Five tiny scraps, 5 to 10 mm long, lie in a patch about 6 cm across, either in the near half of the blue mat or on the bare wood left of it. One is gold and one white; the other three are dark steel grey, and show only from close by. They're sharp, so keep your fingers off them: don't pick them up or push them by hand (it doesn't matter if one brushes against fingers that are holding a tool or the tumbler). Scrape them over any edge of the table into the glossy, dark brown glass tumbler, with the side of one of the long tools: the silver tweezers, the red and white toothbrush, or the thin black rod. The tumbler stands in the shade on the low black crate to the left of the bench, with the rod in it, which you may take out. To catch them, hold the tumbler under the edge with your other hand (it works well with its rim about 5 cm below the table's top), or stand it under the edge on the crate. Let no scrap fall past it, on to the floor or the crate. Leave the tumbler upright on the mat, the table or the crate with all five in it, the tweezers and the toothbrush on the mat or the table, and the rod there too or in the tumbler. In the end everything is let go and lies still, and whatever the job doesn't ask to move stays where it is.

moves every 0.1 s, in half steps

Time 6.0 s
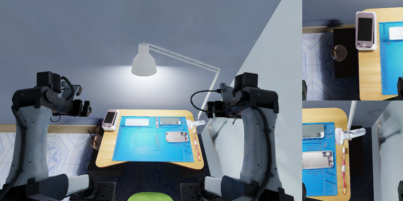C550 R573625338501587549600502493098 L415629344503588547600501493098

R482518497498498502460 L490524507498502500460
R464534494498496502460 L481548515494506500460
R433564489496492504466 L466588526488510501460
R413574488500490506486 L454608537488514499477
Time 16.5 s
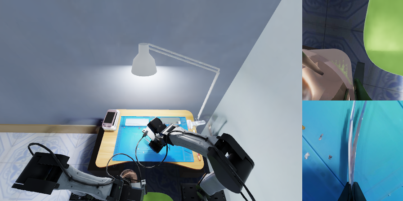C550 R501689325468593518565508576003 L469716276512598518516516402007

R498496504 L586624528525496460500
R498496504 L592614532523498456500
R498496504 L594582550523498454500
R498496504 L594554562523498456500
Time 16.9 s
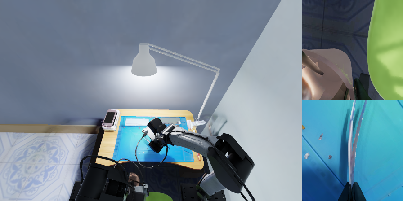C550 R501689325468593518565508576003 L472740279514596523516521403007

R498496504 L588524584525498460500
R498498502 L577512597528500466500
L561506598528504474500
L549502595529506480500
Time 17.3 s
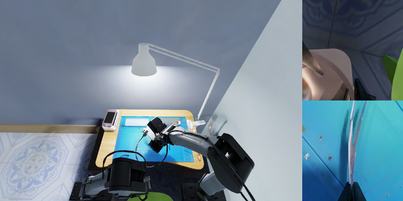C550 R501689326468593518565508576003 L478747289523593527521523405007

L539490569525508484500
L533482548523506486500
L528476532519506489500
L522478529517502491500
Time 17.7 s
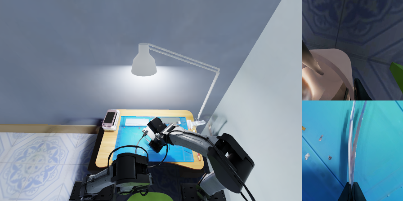C550 R501689326468593518565508576003 L481748294526592529519525405007

L516480527518500493500
L514480525518500493500
L514480525518498493500
L512480527516498493500
L512480527516498493500
L512480527516498493500
L512480525516498493500
L512480525516498493500
L512480525516498493500
L512480525516498493500
L512480525516498493500
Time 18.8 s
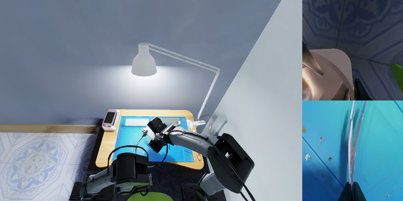C550 R500689326468593518564508576003 L482747294527591530518526405007

L514482525516498493500
L513484521514498493500
L509486515510498495500
L507490512506498498500
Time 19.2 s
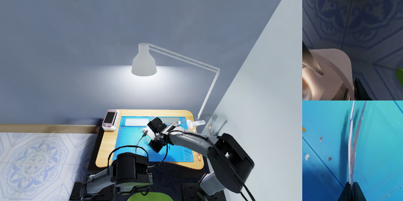C550 R500689326468593518564508576003 L483746296529589534519530406007

L505492508
L505492508
L503492508
L503492508
L501492508
L501492508
L502492506
L504492506
L502492506
L502492506
L502492506
L504492506
R496512496500500500506 L504492506504498498506
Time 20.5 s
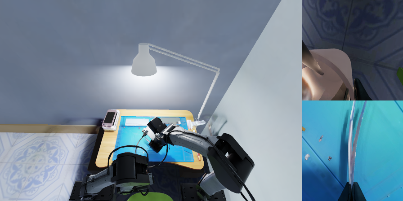C550 R500689326468593518564508576003 L483746296529589535519530407007

R491526493 L504492506
R489534491500498500500 L504492506
R487536491 L504492506
R488532495 L506492504
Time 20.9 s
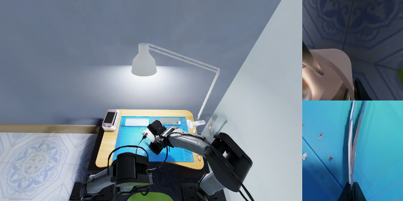C550 R500693324467593517563508577003 L483746296529589535519531407007

R488528497 L504492504
R485520493 L504492504
R483514487 L504492504
R481510479 L506492504
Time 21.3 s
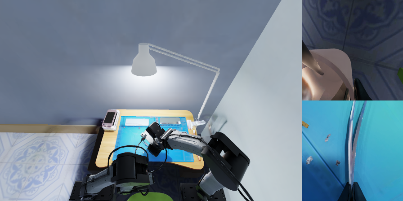C550 R498695322466592517562508578004 L483746296529589535519531407007

R480510475 L506492504
R480510475500506498500 L504494504
R480508473500508498500 L504494502
R482508473500506498500 L504494502
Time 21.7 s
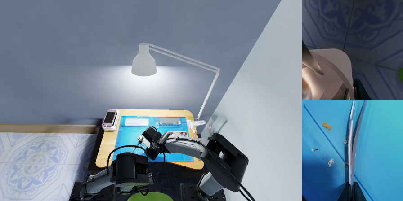C550 R494695318465592517561508579004 L483746297529589536519531407007

R482506473500506498500 L504496502
R487506479500494496500 L502496502
R493506484500484496500 L502496502
R495506488500466496500 L502496502
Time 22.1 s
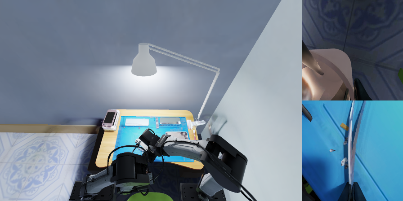C550 R491695315464592516558508581003 L483746297529589536519531407007

R495506486500450496500 L504496502
R493506484498438496500 L502496502
R491504485498432496500 L502496502
R493504484496434496500 L502496502
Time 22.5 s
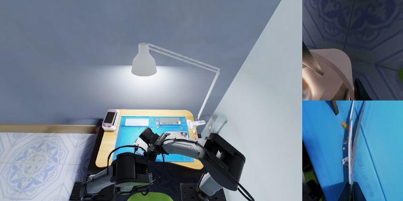C550 R490695313461592507533507594003 L483746297529589536519531407007

R493504482496434496500 L504496502
R495504482496446496500 L504496502
R497504484496456496500 L504496502
R499504486496472496500 L502496502
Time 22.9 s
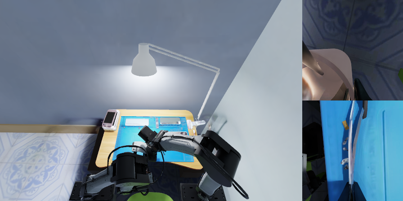C550 R489695312461592498508506599003 L483746297529589536519531407007

R501504490494484496500 L502496502
R504504494494492496500 L504496502
R502504496494496496500 L504496502
R502504496494498496500 L504496502
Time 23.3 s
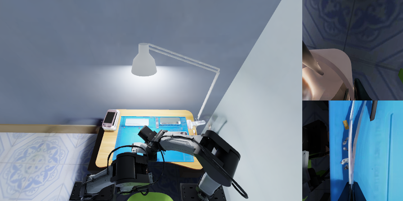C550 R489695311461592496503506600003 L483746297529589536520532407007

R502504496494500496500 L502496502
R502504496494500496500
R502504498494500496500 L502496502
R502504498494500496500 L502496500
R502504498494500496500 L502496500
R502504498494500496500
R502504498494500496500
R502504498494500496500
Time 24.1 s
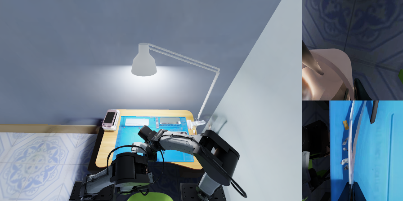C550 R489695311462592494503507600003 L483745297529588536520532407007

R504504498
R504504498
R504504496
R504504496
R503506488
R503508480
R504508474
R506508468
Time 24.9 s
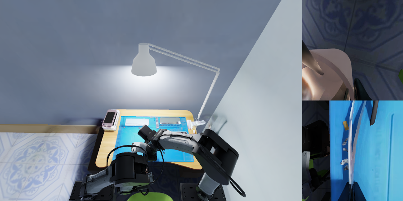C550 R489695311462592494503508600003 L483745297529588537520532407007

R505508460
R507508453
R509504453
R511502455
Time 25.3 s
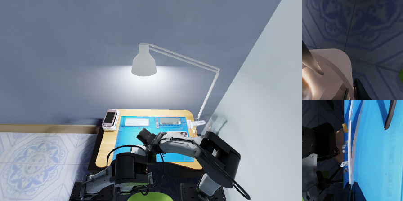C550 R487696307461592494502507600003 L483745297529588537520532407007

R511482463
R512460473
R519452487
R520446501
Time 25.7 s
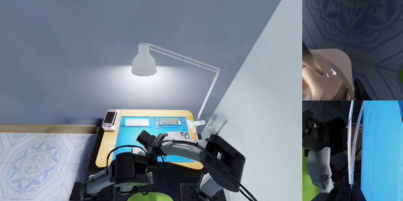C550 R490692303464593491502510599003 L483745297529588537520532407007

R521456509
R525468512
R529478516502504504500
R529480516
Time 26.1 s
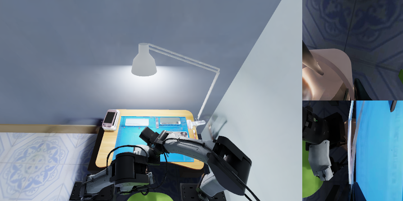C550 R493689305464593492505510599003 L483745297529588537520532407007

R529482514504500506500 L496490472496500500500
R531488510 L490478445492500501500
R534496506 L484458417488500501500
R534496506 L475446405484498501500
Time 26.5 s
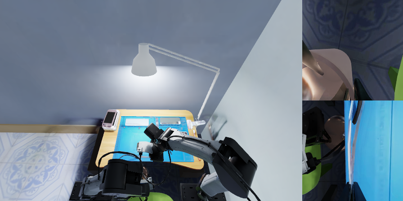C550 R497687309462592494505509599003 L484739287533589532517528406007

R536496506 L465418426484492505500
R534494506 L454394449487490509500
R534494506500498502500 L446370478489488515500
R534494506 L435362494490492523500
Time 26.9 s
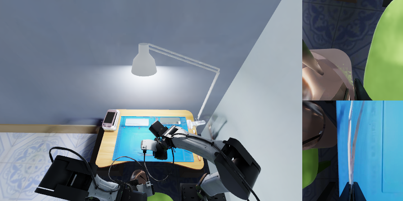C550 R501687311462592494506509599003 L486720278542587527521519404007

R534494504 L426362501492496533500
R534496504500498502500 L426360499491500537500
R534496502 L428356499491500537500
R534496504 L430352499488502535500
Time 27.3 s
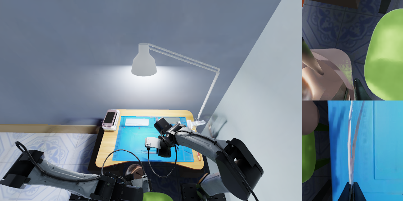C550 R507687314462592494506509599003 L483690278540589524523515404007

R534494502500498502500 L431356521488502531500
R534494502 L435360543486504527500
R534496502 L438402590488506525500
R534496502500498502500 L446440620488512523500
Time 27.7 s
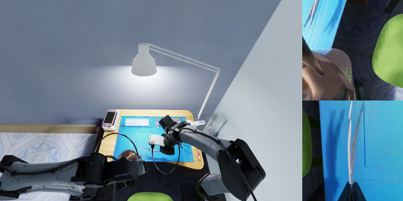C550 R511686316461592494507509599003 L477669288535591523529513405007

R532500500 L457480629487520519500
R532500500 L478496622487530513500
R530506498 L508512584488538501500
R528512498500498502500 L528520558491538491500
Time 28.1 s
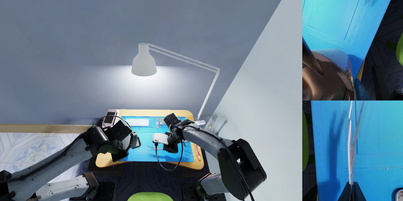C550 R516687319460592495508509599003 L465670313519596520532513406007

R520522493 L540526527495534484500
R511528491 L541536509495526482500
R504532494 L534538500495518486500
R500534498 L532530500495512486500
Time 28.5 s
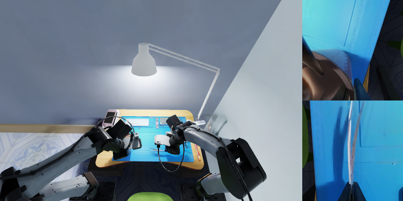C550 R518691318461592493507510599003 L466677314522596517523512403007

R500534498 L532520504497508486500
R500532498 L532518504497508484500
R500520500 L532510502497506486500
R500512500 L530504500495506486500
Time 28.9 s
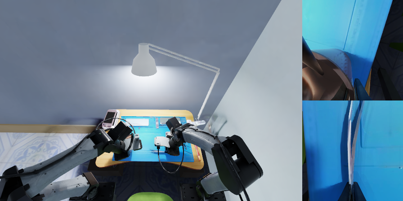C550 R518695318461592493506510599003 L467680315523595518522513403007

R500506498 L528500498493506488500
R500506496 L526500496493506488500
R502506494 L524500496493506490500
R502506494 L524500496491506491500
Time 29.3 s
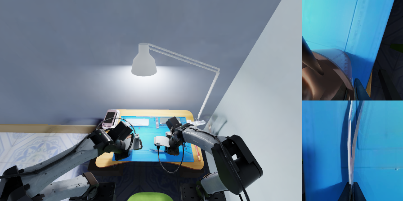C550 R518695319460592494506509599003 L467680315524595519522513403007

R503506492 L524500496491506491500
R503506492 L524500494491506491500
R503506492 L524500494491506491500
R503506492 L524500494491506491500
R503506492 L524500494491506491500
R502504494 L524500494491506491500
L522500494491506491500
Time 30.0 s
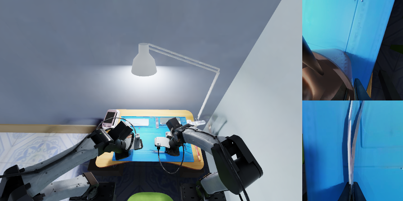C550 R518695318460592494507510599003 L468680316525595519522513403007

L518500493491504493500
L511500491494504494500
L507500491494502496500
L505500492494502496500
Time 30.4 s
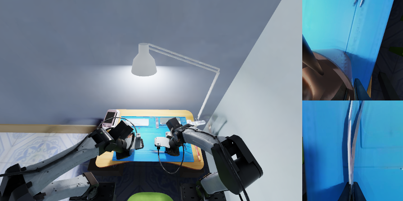C550 R518695318460592494506510599003 L470680316527595518521512403007

L505500492494502496500
L505500492494502496500
L505500492494502496500
L505500492494502496500
L503500492494502496500
L503500492494502498500
L501502492
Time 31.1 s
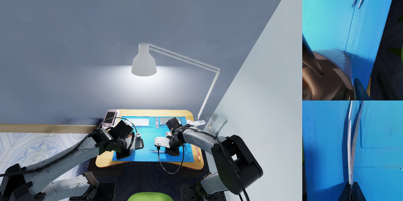C550 R518695318460591494506510599003 L470679316528595516520511403007

L501502492
L499502492
L499502492
L499502492
L499502492
L499502492
L499502492
L500502494
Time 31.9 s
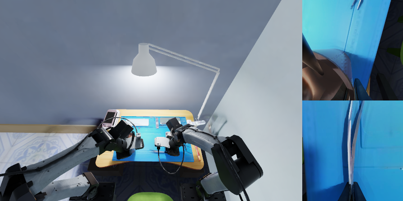C550 R518695318460591494506509599003 L471679315529595516520510403007

L498502494
L498502496
L498502496
R500498500500500500525 L498502496498500500523
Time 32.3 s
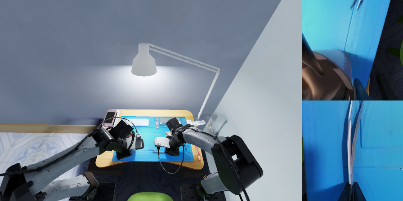C550 R518695318460591494506509599008 L471679315529594515520509402011

R500496500500500500525 L498500498498498500523
R500496500500500500515 L496500498500498502514
L494502500
R504478502 L486482499
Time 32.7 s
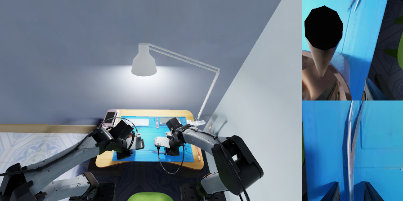C550 R518695318460591494506509599027 L472679315530594514519508402029

R508458501 L480462495
R516434503 L472442494
R521418507 L465432492
R528410502 L450428497496500500500
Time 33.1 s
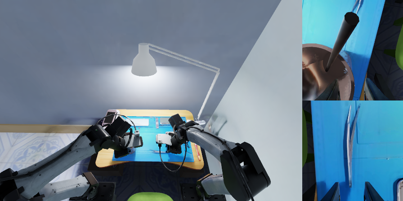C550 R519686319459591496508507599027 L470670315532594515520508402029

R536408494 L438426502490502499500
R537420487496496496500 L432424507486506497500
R533432486494496496500 L434424501484512497500
R523458484494496496500 L443440492484516497500
